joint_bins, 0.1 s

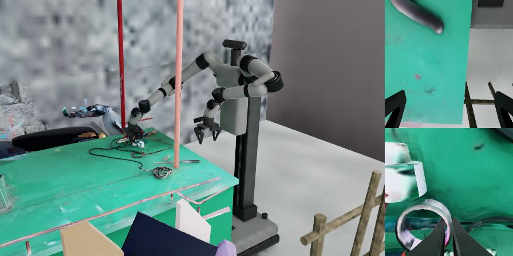R joints -43 33 -47 -69 -37 22 -75, 537 -288 30, 0 -17 -99, 100 -1 0, 7. L joints -54 72 -74 -142 -7 59 -57, 310 172 141, 3 0 -100, -100 1 -3, 89. Camera 1312 1494 817, -53 -78 -34, -83 56 0

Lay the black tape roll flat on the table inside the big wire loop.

127 130 128 126 129 129 126 5 128 128 128 128 128 128 128 253
